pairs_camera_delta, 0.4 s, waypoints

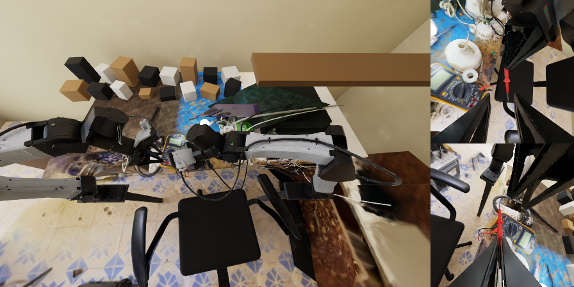R -137 61 499, -80 27 53, -33 -94 -1, 7. L -211 47 475, 68 36 64, 34 63 -70, 37. Camera 657, 1 -45 -89

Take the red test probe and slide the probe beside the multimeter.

R: position x=+1 y=-3 z=-2 rotation rx=+0.7 ry=+0.0 rz=-0.2 grip=-7 | L: position x=+1 y=+2 z=-7 rotation rx=-1.3 ry=+0.5 rz=-2.1 grip=-1
